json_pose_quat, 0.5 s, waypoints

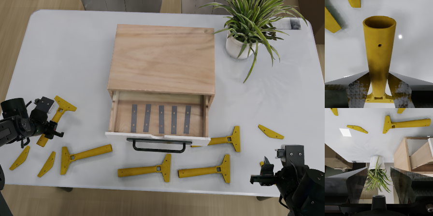R 311 -318 233, 75 0 -66, 0 100 1, 44. L 466 393 62, 38 -11 -92, 35 94 4, 25. Camera 154 -14 969, 39 1 -92, 1 -100 -1
{"right": {"position": [0.311, -0.318, 0.233], "rotation": [0.410, 0.004, 0.912, 0.003], "gripper": 0.044}, "left": {"position": [0.466, 0.393, 0.062], "rotation": [0.202, 0.177, 0.963, -0.018], "gripper": 0.025}}

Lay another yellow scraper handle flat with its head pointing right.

{"right": {"position": [0.311, -0.318, 0.234], "rotation": [0.410, 0.004, 0.912, 0.002]}, "left": {"position": [0.454, 0.364, 0.060], "rotation": [0.179, 0.570, 0.795, -0.104], "gripper": 0.012}}
